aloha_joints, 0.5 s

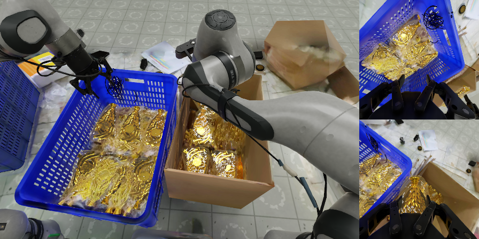R joints -9 -3 42 -104 -4 120 0, 540 -146 457, 32 8 -94, 54 -84 11, 71. L joints 8 -7 -26 -103 -26 97 -64, 470 198 477, -9 -37 -92, 76 -63 18, 69. Camera -11 -115 1032, 56 4 -83, 7 -100 0
[0.133, -0.123, -0.447, -1.792, -0.455, 1.693, -1.115, 0.78, -0.164, -0.051, 0.734, -1.817, -0.078, 2.093, 0.000, 0.79]

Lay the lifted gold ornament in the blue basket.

[0.082, 0.086, -0.497, -1.615, -0.512, 1.725, -1.394, 0.69, -0.106, 0.070, 0.783, -1.691, -0.107, 2.021, -0.231, 0.34]
